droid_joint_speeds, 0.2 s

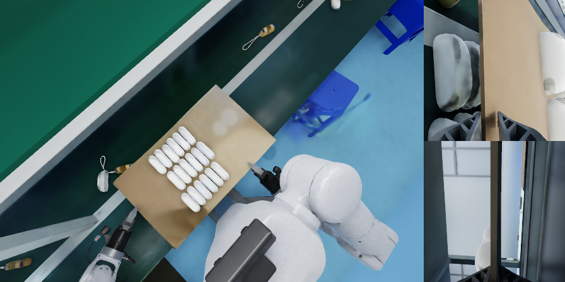R joints 28 85 -90 -84 91 2 74, 101 -216 85, 99 7 8, 8 0 -100, 3. L joints 68 -9 -17 -91 -109 18 -41, 314 233 102, 38 -81 -45, -9 -52 85, 11. Camera 164 -44 927, 15 -16 -98, -73 -69 0

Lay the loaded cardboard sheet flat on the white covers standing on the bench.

[-0.01, 0.03, -0.09, -0.04, -0.10, -0.06, -0.03, 1.00, 0.00, 0.03, 0.00, 0.16, 0.04, 0.05, -0.18, 0.90]
